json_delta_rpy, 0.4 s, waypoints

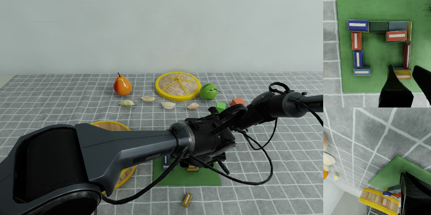R 382 -130 19, 10 60 -79, -89 -30 -34, 0. L 272 -69 33, 25 3 -97, -3 -100 -3, 38. Camera 4 27 507, 73 -1 -68, -1 -100 0

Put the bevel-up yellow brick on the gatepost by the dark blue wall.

{"right": {"rotation": {"roll": -0.1, "pitch": 0.2, "yaw": 0.0}}, "left": {"position": {"x": -51.6, "y": 12.9, "z": 20.3}, "rotation": {"roll": 0.0, "pitch": 2.9, "yaw": -14.3}, "grip": 0.37}}
